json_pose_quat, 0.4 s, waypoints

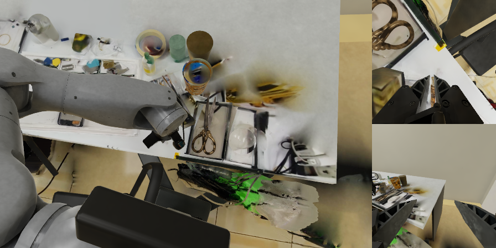R 250 -506 223, 85 45 -27, 47 -88 0, 78. L 263 103 14, 1 0 -100, -85 53 0, 8. Camera 96 -15 864, 25 8 -97, 31 -95 0
{"right": {"position": [0.250, -0.506, 0.223], "rotation": [0.148, -0.773, -0.192, -0.587], "gripper": 0.078}, "left": {"position": [0.263, 0.103, 0.014], "rotation": [0.003, -0.486, 0.874, 0.000], "gripper": 0.008}}

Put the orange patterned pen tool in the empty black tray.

{"left": {"position": [0.247, 0.095, 0.018], "rotation": [0.004, -0.486, 0.874, -0.001], "gripper": 0.000}}
